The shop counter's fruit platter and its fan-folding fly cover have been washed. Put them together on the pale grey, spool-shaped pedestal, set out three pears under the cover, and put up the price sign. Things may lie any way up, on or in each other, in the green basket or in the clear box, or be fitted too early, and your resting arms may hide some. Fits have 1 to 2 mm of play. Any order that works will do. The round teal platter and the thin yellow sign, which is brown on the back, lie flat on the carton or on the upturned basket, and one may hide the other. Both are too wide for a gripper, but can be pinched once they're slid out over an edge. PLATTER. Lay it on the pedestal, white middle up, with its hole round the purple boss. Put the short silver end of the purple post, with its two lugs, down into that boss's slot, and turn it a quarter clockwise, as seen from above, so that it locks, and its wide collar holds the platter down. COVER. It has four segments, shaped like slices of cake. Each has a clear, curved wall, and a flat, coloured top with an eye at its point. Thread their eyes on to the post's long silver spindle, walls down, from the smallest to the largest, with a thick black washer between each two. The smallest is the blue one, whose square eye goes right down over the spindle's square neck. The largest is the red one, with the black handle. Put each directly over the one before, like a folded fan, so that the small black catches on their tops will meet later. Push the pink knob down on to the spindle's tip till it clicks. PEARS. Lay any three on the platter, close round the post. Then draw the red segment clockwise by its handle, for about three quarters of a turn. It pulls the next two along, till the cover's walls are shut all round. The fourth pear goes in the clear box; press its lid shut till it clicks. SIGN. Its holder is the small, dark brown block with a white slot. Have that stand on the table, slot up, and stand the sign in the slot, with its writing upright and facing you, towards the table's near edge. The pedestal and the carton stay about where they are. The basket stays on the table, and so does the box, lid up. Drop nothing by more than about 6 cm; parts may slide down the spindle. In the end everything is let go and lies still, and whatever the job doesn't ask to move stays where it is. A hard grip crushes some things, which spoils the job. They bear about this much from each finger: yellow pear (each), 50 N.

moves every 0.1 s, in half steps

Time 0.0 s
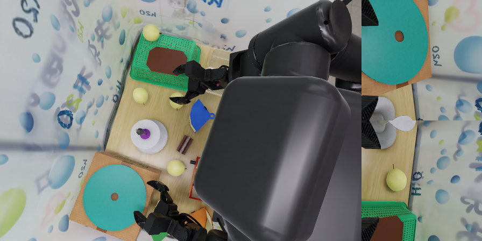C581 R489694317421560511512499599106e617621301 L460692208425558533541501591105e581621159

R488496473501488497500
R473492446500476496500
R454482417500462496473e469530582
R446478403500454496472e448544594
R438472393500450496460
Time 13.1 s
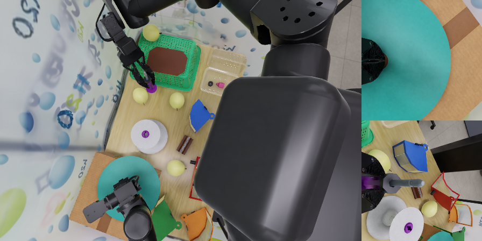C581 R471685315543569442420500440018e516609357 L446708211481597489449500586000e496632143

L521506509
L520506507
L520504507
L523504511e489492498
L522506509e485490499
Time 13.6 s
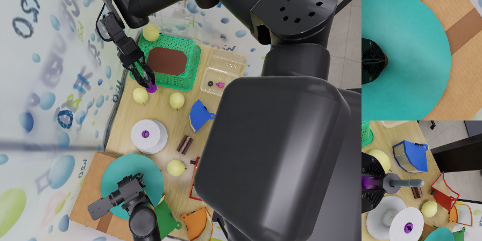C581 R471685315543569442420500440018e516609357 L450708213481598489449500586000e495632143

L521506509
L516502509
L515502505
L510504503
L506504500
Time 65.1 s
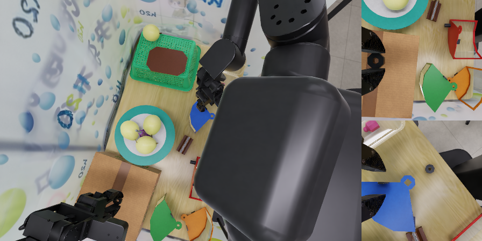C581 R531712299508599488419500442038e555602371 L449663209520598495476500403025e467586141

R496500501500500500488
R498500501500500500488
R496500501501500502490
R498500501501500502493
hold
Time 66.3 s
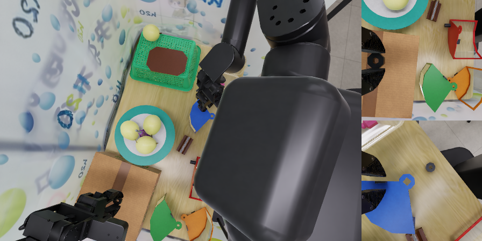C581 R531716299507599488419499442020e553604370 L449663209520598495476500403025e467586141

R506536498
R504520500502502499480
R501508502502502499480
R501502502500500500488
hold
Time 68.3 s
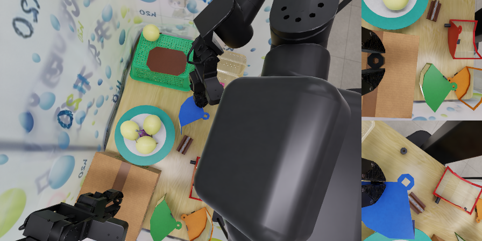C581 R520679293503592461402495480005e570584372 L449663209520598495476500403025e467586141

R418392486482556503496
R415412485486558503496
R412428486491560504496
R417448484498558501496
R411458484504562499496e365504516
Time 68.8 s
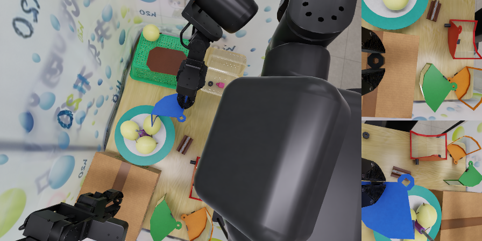C581 R503663288484587454405499532005e564582373 L449663209520598495476500403025e467586141

R406472484510570492496e320514504
R399480480514576486496e297524489
R398486474521578477496e278528466
R422488480520560480496e318522464
R418492480526562473496e314518442
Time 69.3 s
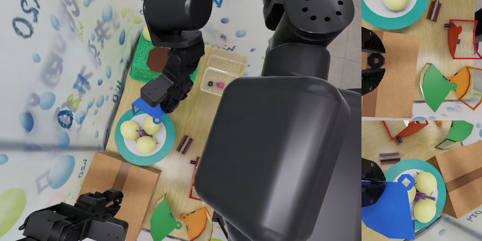C581 R487661284475592470428503569005e534584371 L449663209520598495476500403025e467586141

R407488475532560467496e308500421
R405488474536556461496e315476401
R430500479525534476496e380476425
R463514486510510498496
R495512498
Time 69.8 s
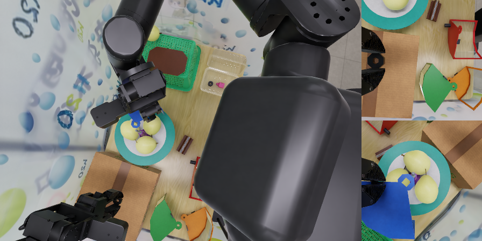C581 R473661279487599493452500588005e506583357 L449663209520598495476500403025e467586141

hold
hold
hold
R499504485500498500496
R496510474
R497512475
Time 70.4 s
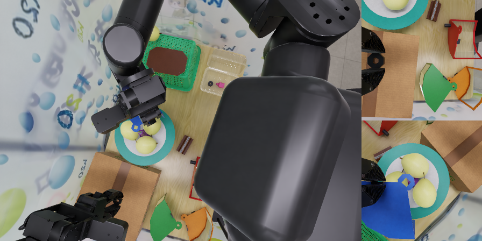C581 R473662275487599493451500587005e503584355 L449663209520598495476500403025e467586141

R498512484
R499506492
Re497490499
Re500488500
R496498501
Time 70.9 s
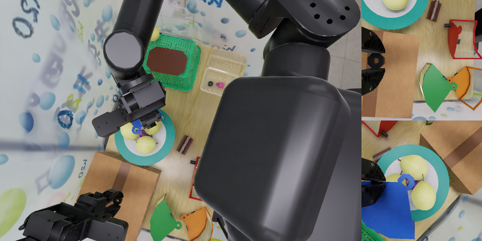C581 R473664274488599493451500587005e502584353 L449663209520598495476500403025e467586141

hold
R497502499
R497506499
R500510500
R501512502
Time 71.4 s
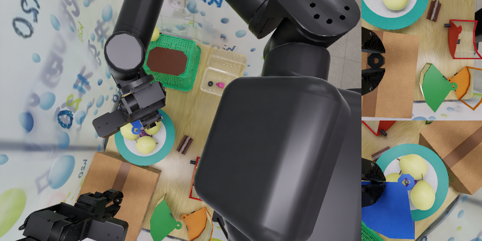C581 R472665274487599493451500587005e502584353 L449663209520598495476500403025e467586141

R502512499
R500512500
R502508499
R501504502
R500502500
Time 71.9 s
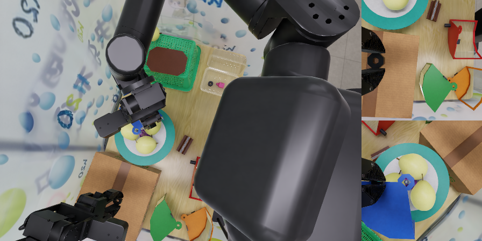C581 R472666274487599493451500587005e502585353 L449663209520598495476500403025e467586141

hold
R502520499
R503540501
R504548500
R504546499
R504544499
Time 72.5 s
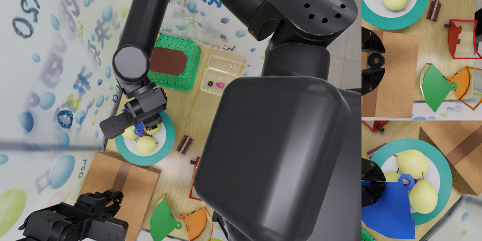C581 R472676274487599493451499587005e502590352 L449663209520598495476500403025e467586141

R504542500
R504532500
R504522499
R500514500
R500512500
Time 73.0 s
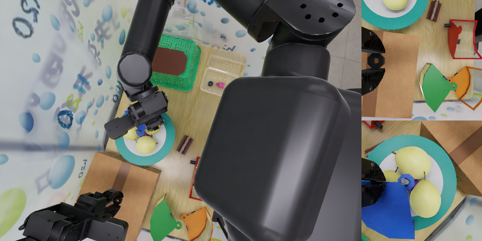C581 R472682274487599493451500587005e502594352 L449663209520598495476500403025e467586141

R500508500500500500518
R502504499500500500518
R502502499500500500515
R502502499500500500506
hold
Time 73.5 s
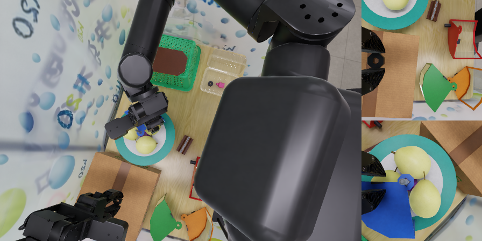C581 R472682274487599493451500587021e502594352 L449663209520598495476500403025e467586141

hold
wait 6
R501484502 L500498528
R501468502 L500496556502500499490
R496438500 L501492594503502497490
R494420500 L502488619505500496490
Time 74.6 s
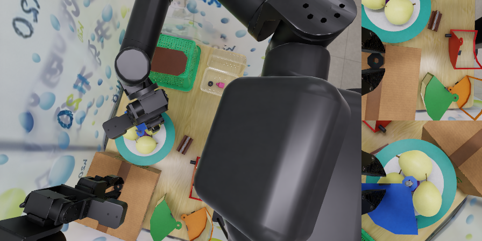C581 R474677274489599493451500587021e502591352 L449662220522598496476501403025e462586148

R490416502 L506488630
R491420504 L506488630
R511460551496506512500 L512488630
R529498600493512522500 L514488629498500501490
R551522620490516519500 L518492621497500503490
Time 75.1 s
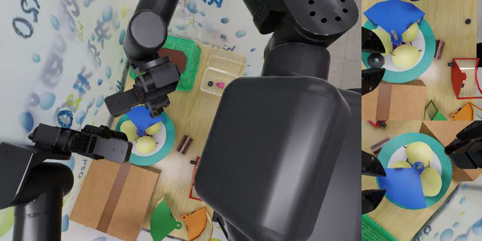C581 R476666288477597491456498590021e520584364 L453660257522597496476502403025e451587176

R555526618490516519500 L520496616498500505490
R556528622493518520500 L517508562
R558528621492518518500 L512516515
R559528623492518518500 L505514496
R558530626492518518500 L504508499
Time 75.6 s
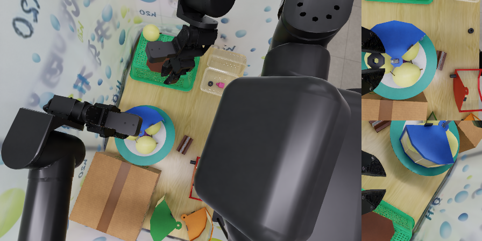C581 R488673320457589488469498595021e572580372 L456661269520598496476501403025e450588188

R561532622491520516500 Le499484503
R561534622491520516500e615422437 Le497482503
R550528599492518514500e561432458
R549528580496512506500
R524514540499506503500
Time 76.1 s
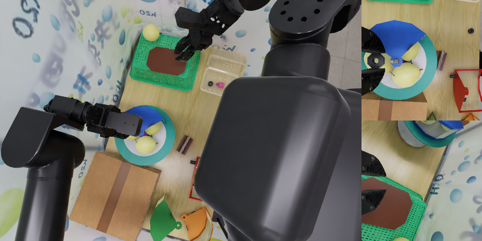C581 R499679344444582489481500598021e596568360 L456662269520598496476501403025e450586188

R510506515
hold
hold
hold
hold
L518502496
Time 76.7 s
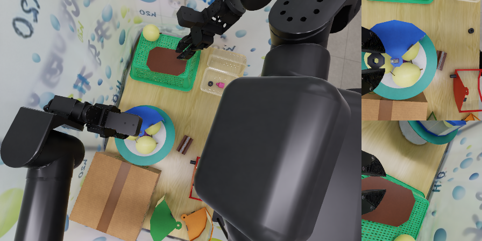C581 R499679345444582490482500598021e597567360 L457662269520598496476501403025e450586188

L533506490
L530508489
L522510492
L511508496
L506504498
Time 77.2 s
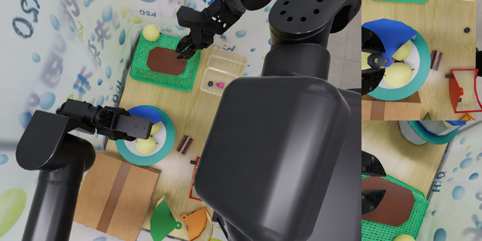C581 R499679345444582490482500598021e597567360 L462663267520598496476501403025e450586186

hold
hold
L500506500
L500510500
L501510497
L502510499
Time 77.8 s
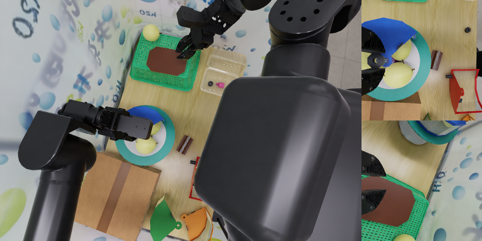C581 R499679345444582490482500598021e597567360 L462664267520598496476501403025e450587186

L500512500
L500512500
L502510499
L502510499
L502508499
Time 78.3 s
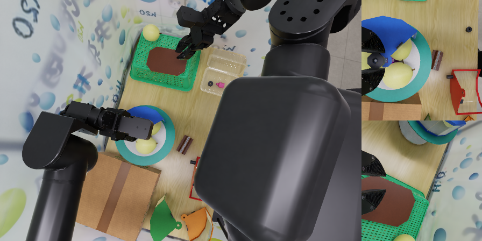C581 R499679345444582490482500598021e597567360 L462667267520598496476501403025e450588186

L502504499
hold
hold
L500520500
L500538500
L502546499
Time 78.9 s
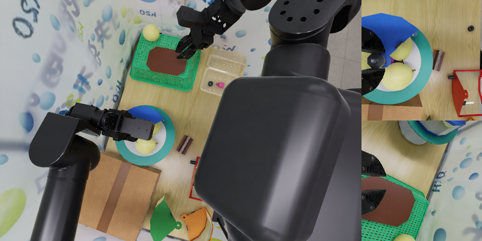C581 R499679345444582490482500598021e597567360 L462672267520598496476501403025e450590187

L502546499
L502546499
L501546497
L501526497497500499515
L499508498497500499515
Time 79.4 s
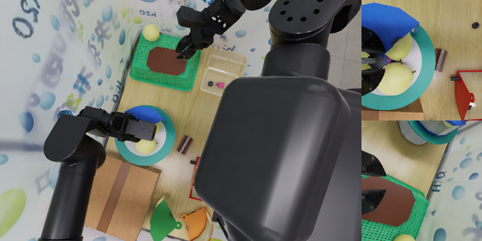C581 R499679345444582490482500598021e597567360 L462681267520598495476500403030e451594189

L498500501500500500513
L499498498500500500506
hold
hold
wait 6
L500484500
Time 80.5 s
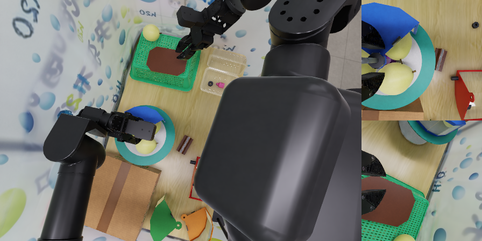C581 R499679345444582490482500598021e597567360 L462681267520598495476500403039e451594189

L498466501
L495440504
L495424504
L500418496502494499500
L507418485502488495500
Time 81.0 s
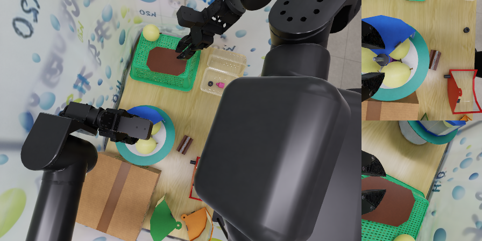C581 R499679345444582490482500598021e597567360 L463666266522597495477500403039e450588186

L531462446506466487500
L553504414510446481500
L571542392507442480500e558542335
L576558395506444483500e577546347
L579566398505448485496
